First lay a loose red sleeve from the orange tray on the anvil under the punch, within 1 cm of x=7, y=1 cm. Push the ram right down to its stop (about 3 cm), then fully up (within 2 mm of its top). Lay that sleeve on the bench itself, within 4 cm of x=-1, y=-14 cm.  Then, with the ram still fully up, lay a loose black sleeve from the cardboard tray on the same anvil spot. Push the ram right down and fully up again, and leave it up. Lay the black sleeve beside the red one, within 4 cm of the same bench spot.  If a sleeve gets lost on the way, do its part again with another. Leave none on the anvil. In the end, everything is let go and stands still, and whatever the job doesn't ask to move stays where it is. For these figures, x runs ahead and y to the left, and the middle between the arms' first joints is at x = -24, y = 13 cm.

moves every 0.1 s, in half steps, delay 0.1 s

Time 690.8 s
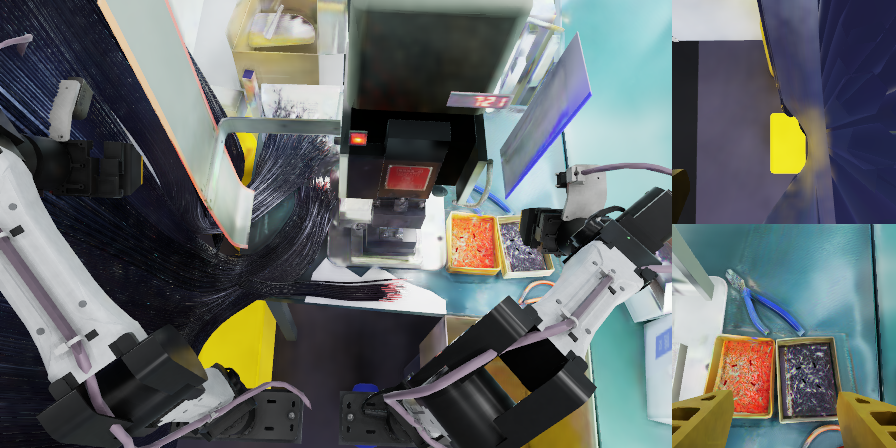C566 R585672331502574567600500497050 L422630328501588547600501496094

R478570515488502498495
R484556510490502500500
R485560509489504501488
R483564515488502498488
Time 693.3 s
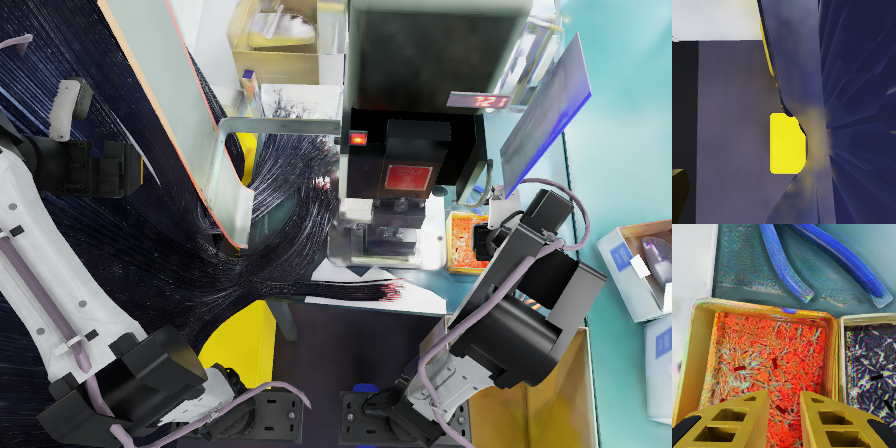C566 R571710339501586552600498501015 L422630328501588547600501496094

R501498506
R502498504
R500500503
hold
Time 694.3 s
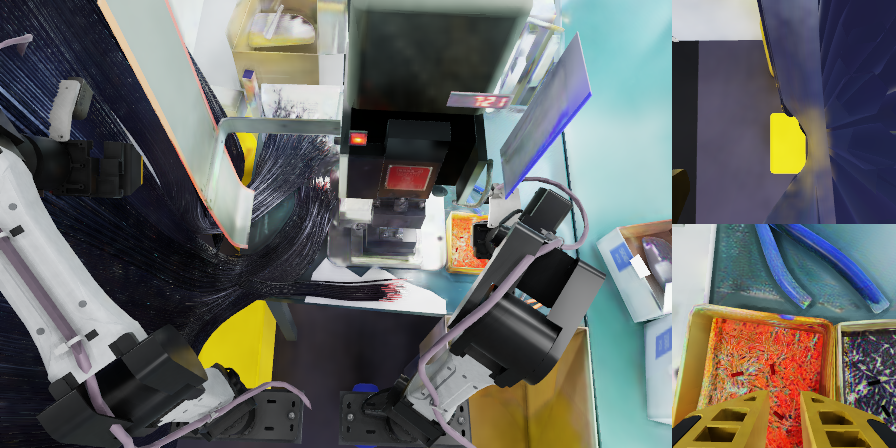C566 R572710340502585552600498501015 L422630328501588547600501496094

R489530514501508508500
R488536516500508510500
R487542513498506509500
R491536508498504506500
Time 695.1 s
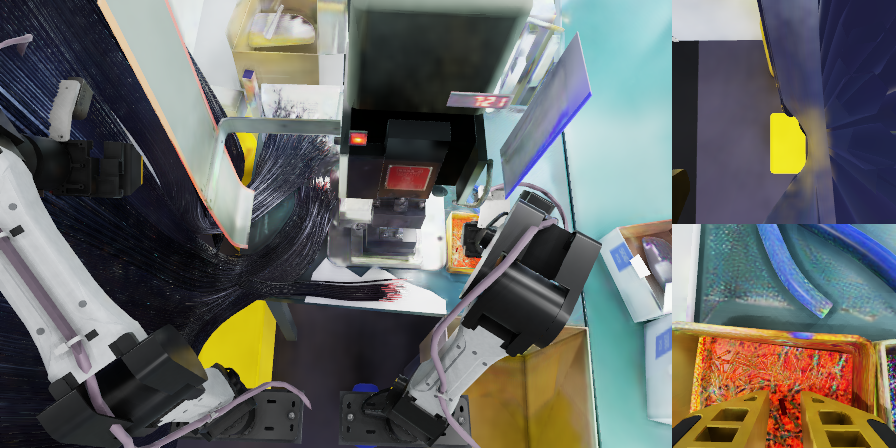C566 R570720344500585553600502497015 L422630328501588547600501496094

hold
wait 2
R500502500
hold
R500502500500500500485
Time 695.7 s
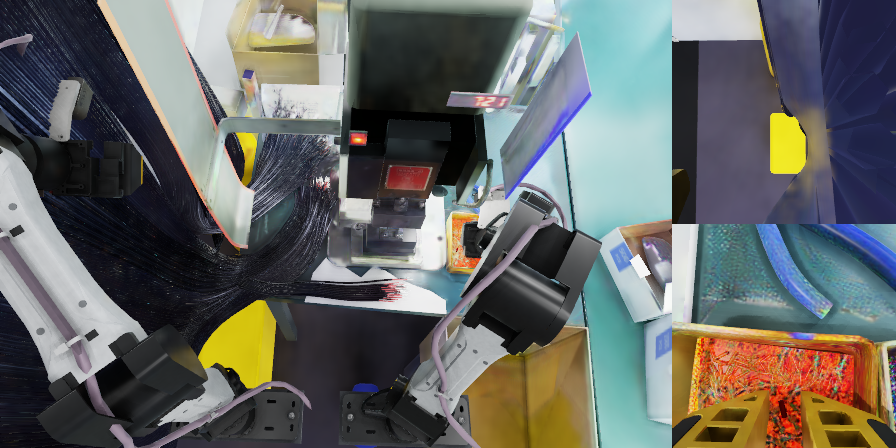C566 R570720344500585553600502497015 L422630328501588547600501496094

R500502500500500500485
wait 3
R502494501
R502486504503500500498
R505476509505500497498
R507466511509500495498
R506452502505500497498
R505440491
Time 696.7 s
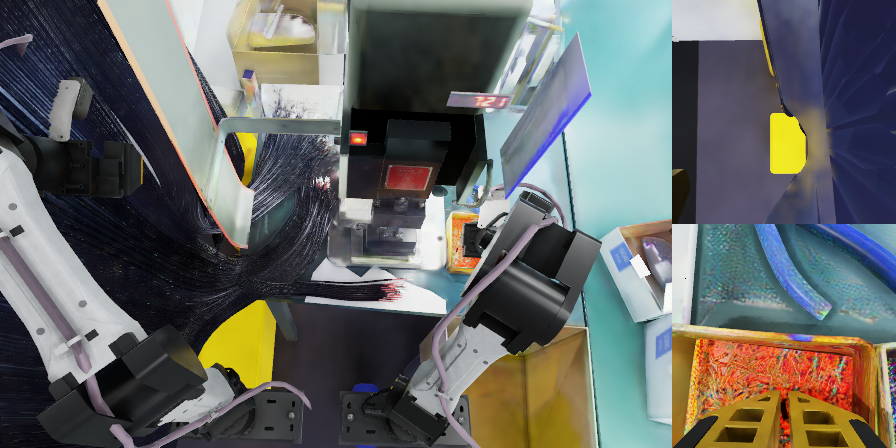C566 R570720344500585553600502497003 L422630328501588547600501496094

R507428482505500497498
R507424475507498495498
R506440474505498497498
R505456481505498497498
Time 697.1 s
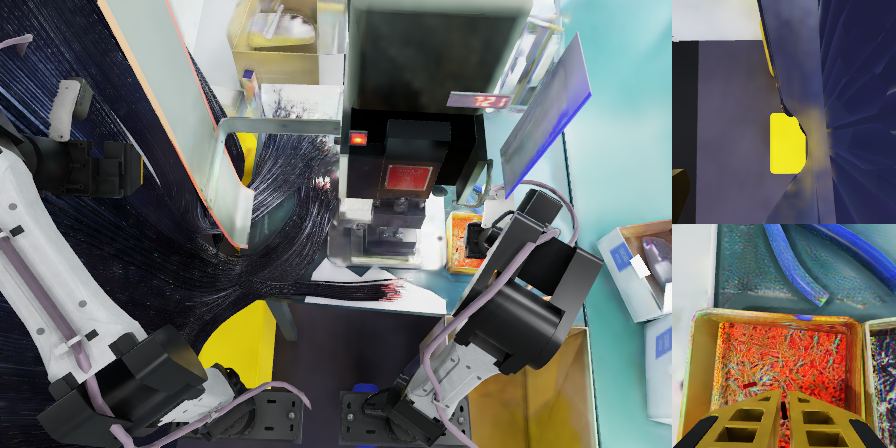C566 R569714341499586551600503497003 L422630328501588547600501496094

R503468487
R502474491
R504474495
R504474498505498497498
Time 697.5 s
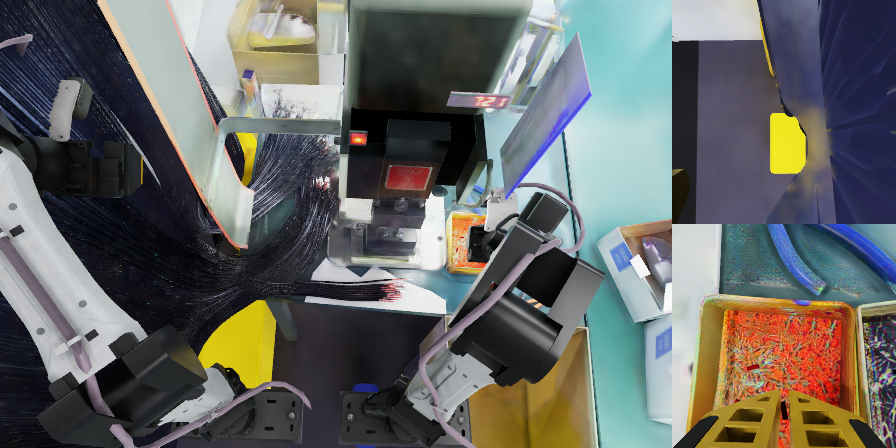C566 R569712339498586551600504497003 L422630328501588547600501496094

R504474498504498495498
R504472501507498495498
R508472503507500495498
R506476502507500495498
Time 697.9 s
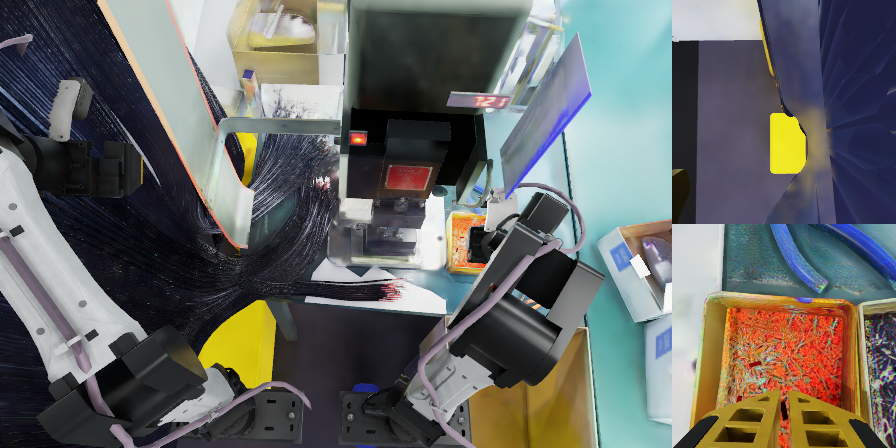C566 R569711338498586551600504497003 L422630328501588547600501496094

R503488500
hold
hold
hold
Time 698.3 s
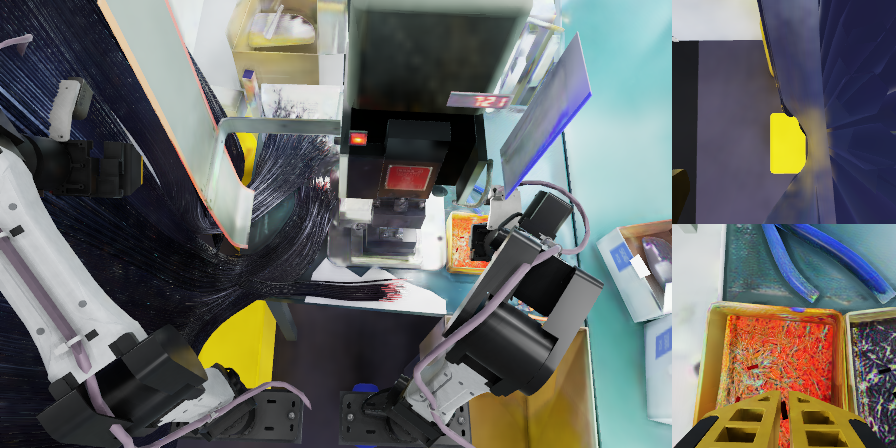C566 R570709338500585553600502497003 L422630328501588547600501496094

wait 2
R492496497504494501498
R488492493507486501498
R478484483517476501498
R471476475524468501498
R464470459532462502498
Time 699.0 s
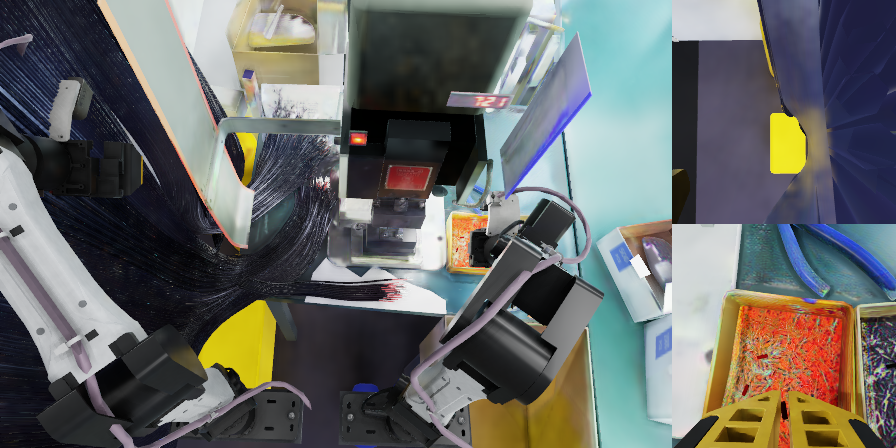C566 R568708335495582557600504503002 L422630328501588547600501496094

R462464455537458501498
R458460454543456501498
R452458457546454500498
R442460464545458505498
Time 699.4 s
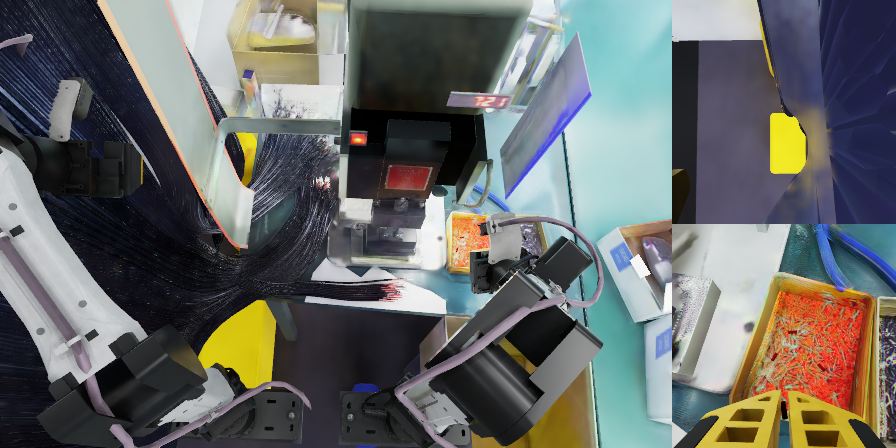C566 R564703326485571568598503519002 L422630328501588547600501496094

R437460473545462508498
R426462487543466514498
R420464495541472520498
R410468507535478530498
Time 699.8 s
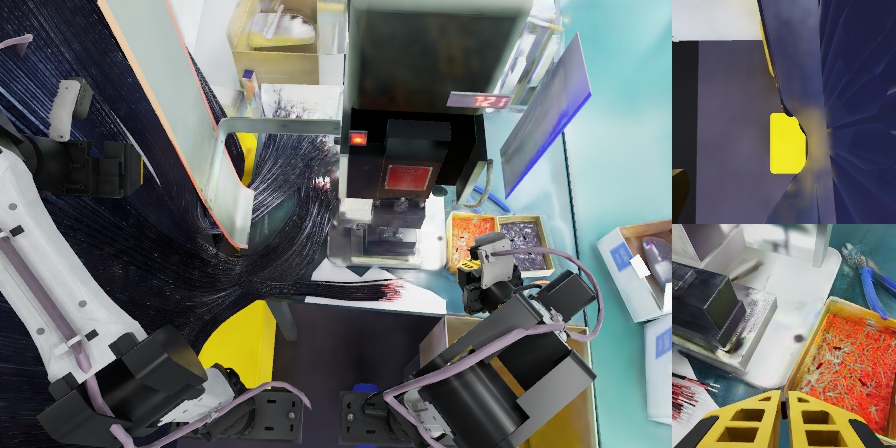C566 R555698321470556577594503535002 L422630328501588547600501496094

R406470515531482538498
R409476517522486540498
R415484514515488542498
R429490512509490537498
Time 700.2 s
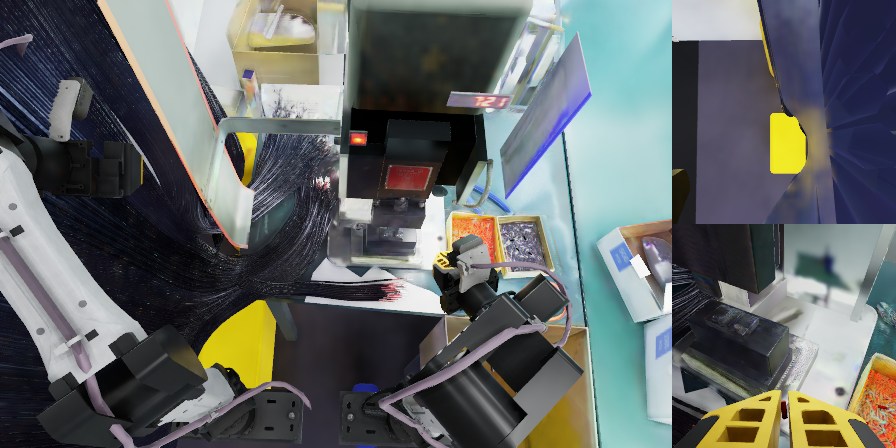C566 R543694323459536584590500544002 L422630328501588547600501496094

R436498510501490537498
R441506507496492537498
R449510506494494533498
R462514500488496531498
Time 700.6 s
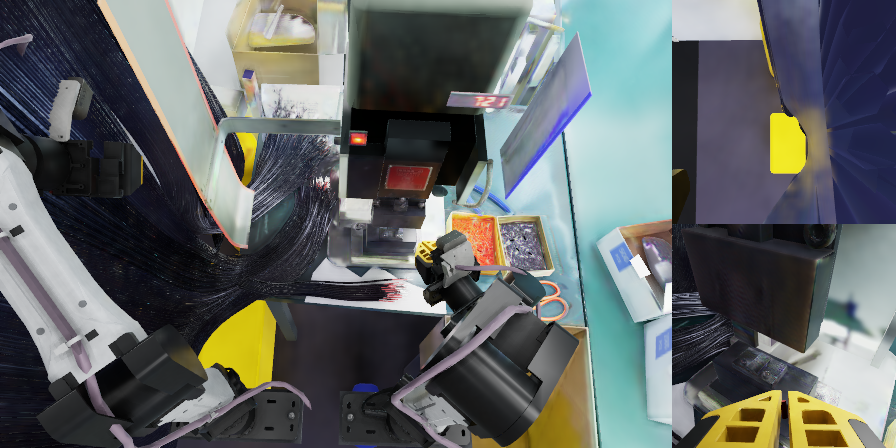C566 R535690327453523585587497549002 L422630328501588547600501496094

R470516499486496530498
R475512503493496522498
R472512503492496519498
R474516500489496520498
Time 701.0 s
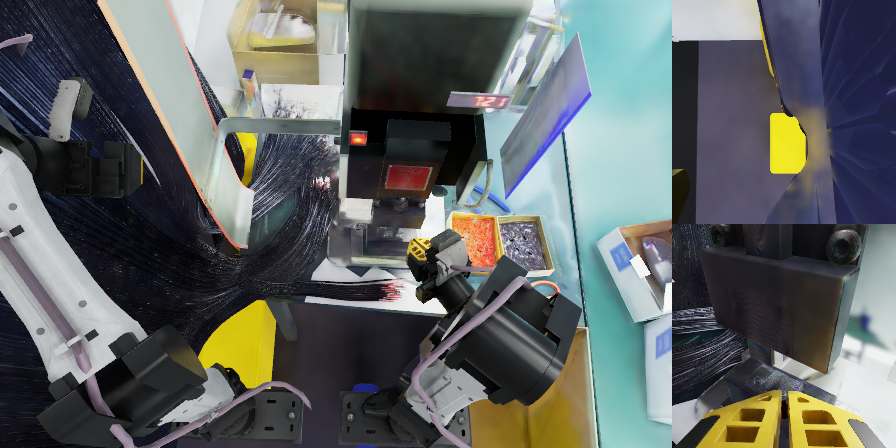C566 R532690328450518585586501551002 L422630328501588547600501496094

R478510503497496510498
R478506505505494504498
R482510503499496504498
R487518500490498510498
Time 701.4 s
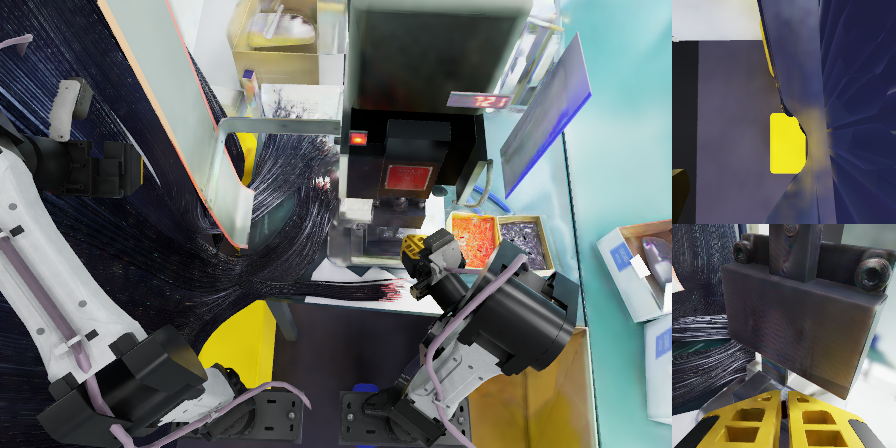C566 R529688328447513584584497554002 L422630328501588547600501496094

R492516501491500508498
R493514502491500508498
R494514501491500508498
R496514502491500508498
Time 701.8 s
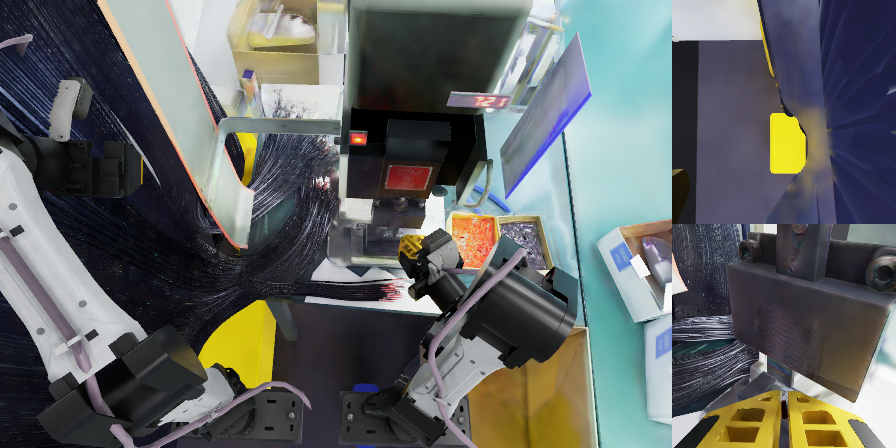C566 R528688328446513583584497554002 L422630328501588547600501496094

R497514500492500507499
R499510502495502503499
R500504503
hold
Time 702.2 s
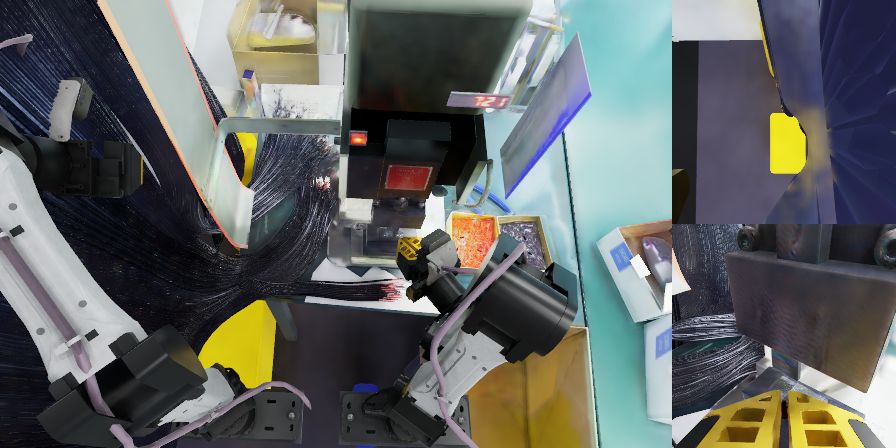C566 R527690328446514583584502554002 L422630328501588547600501496094

hold
hold
hold
hold
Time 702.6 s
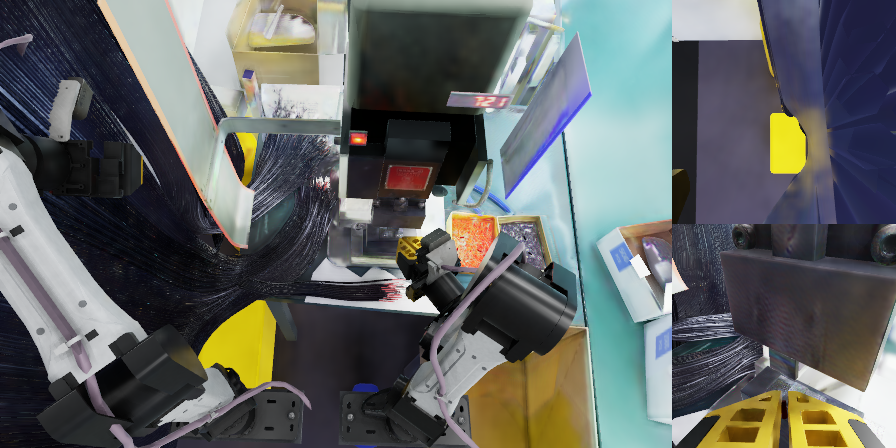C566 R528690328447514583584503554002 L422630328501588547600501496094

R502502504500502497499
R505506507498506496499
R508516516493512492499
R509524520490516490499
R507524523490518490499
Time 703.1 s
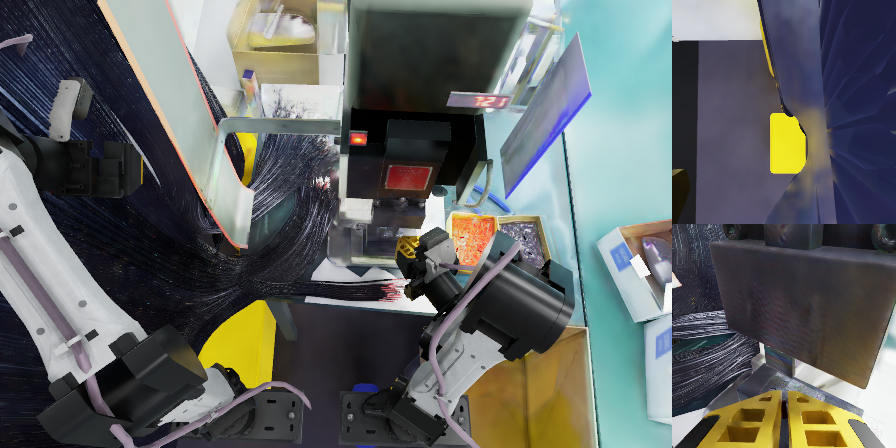C566 R527692329449517584586504551002 L422630328501588547600501496094

R507520526490520490499
R506514525492518494499
R506510525492518497499
R508504519494516498499
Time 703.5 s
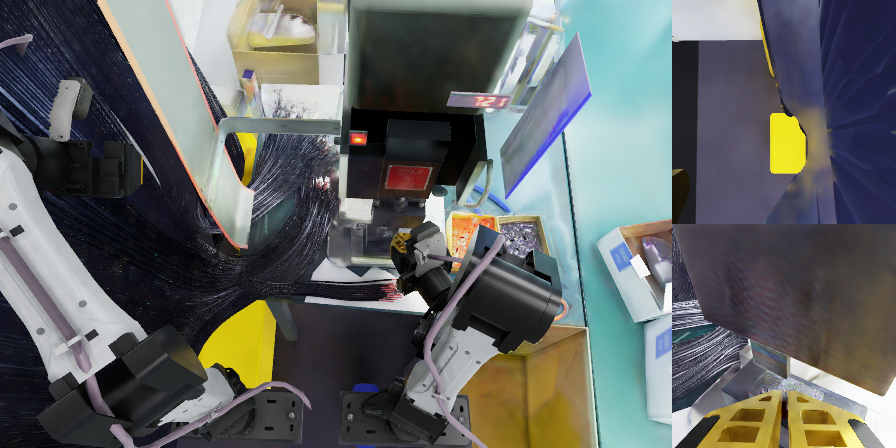C566 R526695333455524586589502546002 L422630328501588547600501496094

R503504518497514498499
R503500518498512496499
R503500512498510499499
R501500508498506499499
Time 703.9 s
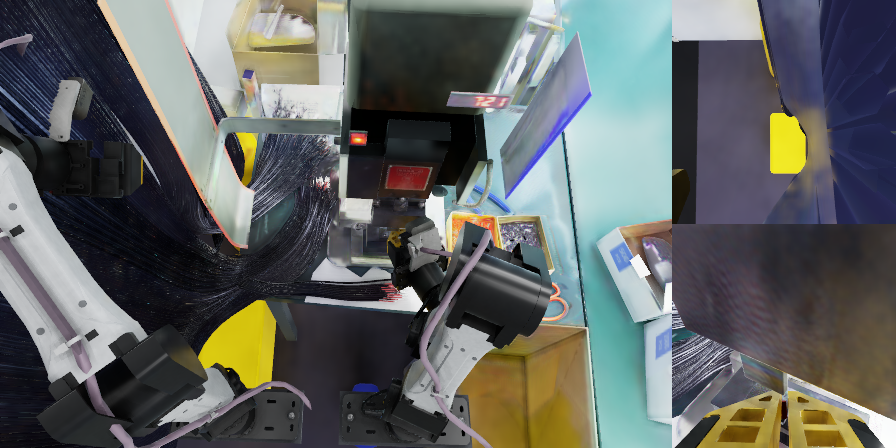C566 R526696335460527588591502541002 L422630328501588547600501496094

R495500506498502499499
R496500505
R499500504
hold
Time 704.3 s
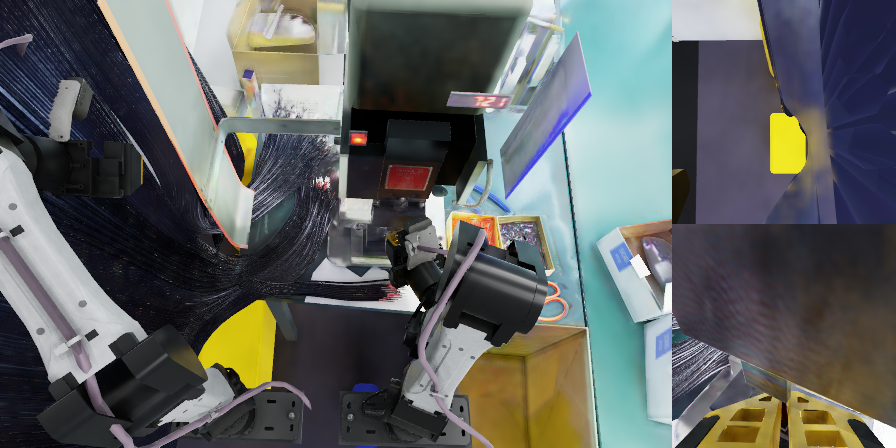C566 R525696335461527588591502540002 L422630328501588547600501496094

hold
R500500503498502499514
R502500504498502499507
R500498503501500498516
R500496503503498500511
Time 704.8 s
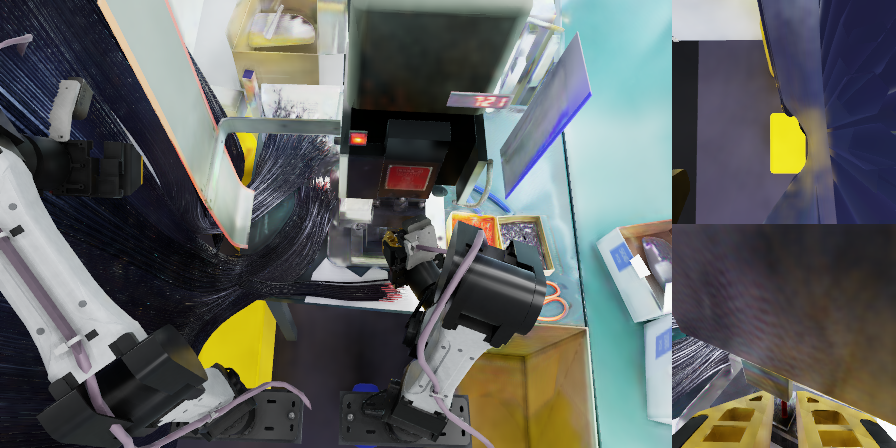C566 R525697335461528588592502540012 L422630328501588547600501496094

R501494498504496501507
R501490493506492502500
R498484483510482503500
R499478476515476504500
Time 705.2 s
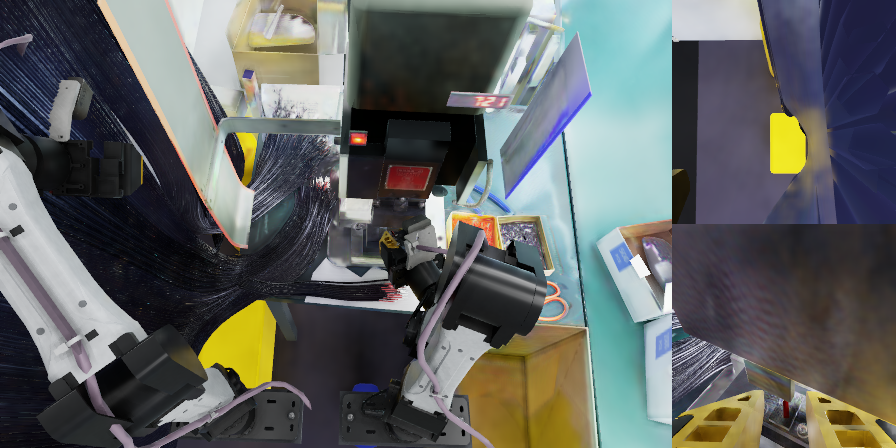C566 R525696335460527587591503541020 L422630328501588547600501496094

R499474469516474502500
R500474464518472499500
R505474471515480494500
R509470479514486488500
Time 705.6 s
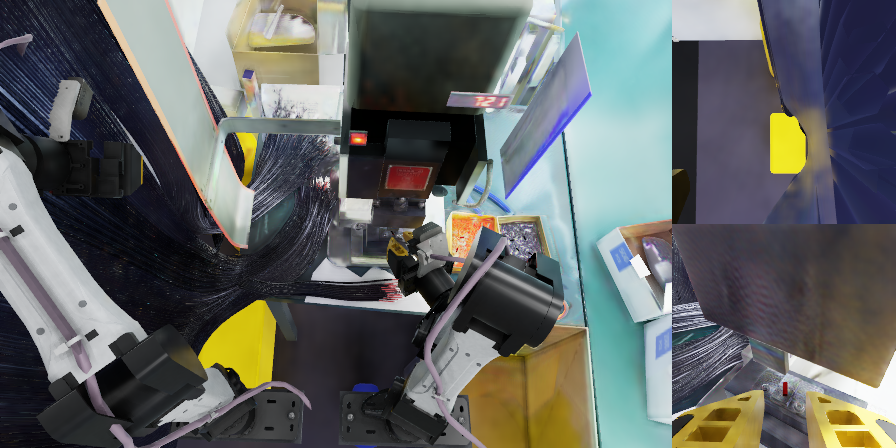C566 R527695331453523585588506547020 L422630328501588547600501496094

R513470490507498482500
R517474498499510479500
R520472503494520475500
R523478503486528476500
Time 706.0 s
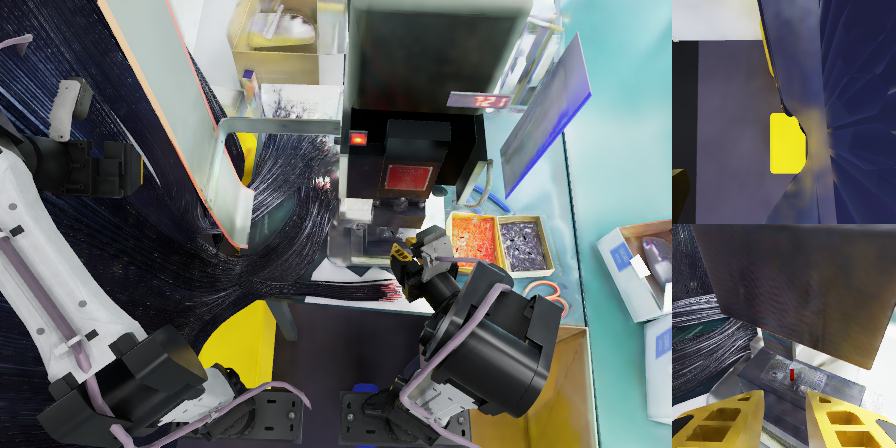C566 R528693328454529584588507546020 L422630328501588547600501496094

R520476501485536478510
R523470500486544479510
R525464504493552487523
R527462508495558493519
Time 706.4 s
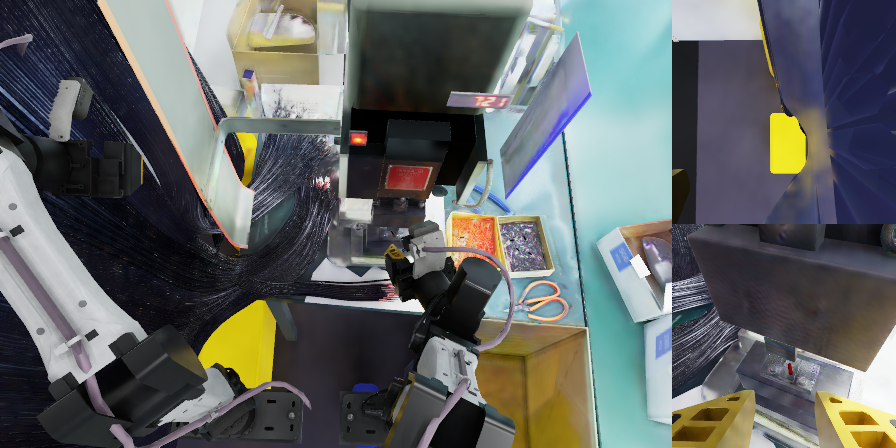C566 R528689327469542585594501533035 L422630328501588547600501496094

R529466508499562502529
R533468506503566505521
R532462508511562506528
R526466506512558504519
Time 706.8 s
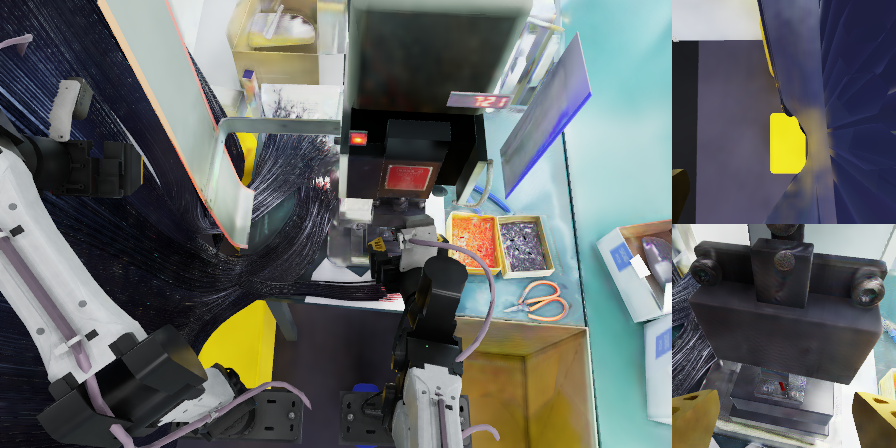C566 R527683328490543590599499511073 L422630328501588547600501496094

R522476505510542503515
R519486502507528501507
R514488501506516499500
R500488503506504499500
